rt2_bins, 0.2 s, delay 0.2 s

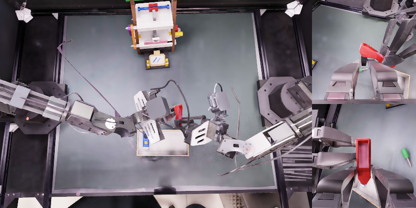R -82 -46 180, 43 66 -62, 27 -75 -60, 22. L -49 -22 173, 27 -77 -58, -94 -33 0, 11. Camera -160 30 802, 21 0 -98, -2 -100 0

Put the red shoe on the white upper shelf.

0 126 127 128 128 129 129 255 127 132 131 128 128 128 146
